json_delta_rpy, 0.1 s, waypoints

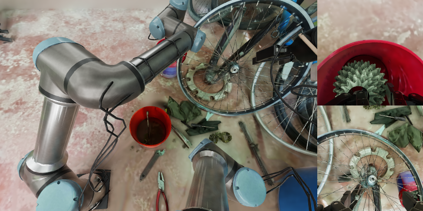R 373 -379 417, 47 -1 -88, 2 100 0, 88. L 724 -109 150, 18 2 -98, 98 -11 17, 35. Camera 63 11 743, 44 -6 -89, -6 -100 3

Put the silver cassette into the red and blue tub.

{"left": {"position": {"x": 2.5, "y": 0.5, "z": -43.1}, "rotation": {"roll": 0.7, "pitch": 0.8, "yaw": -2.5}, "grip": 0.00}}
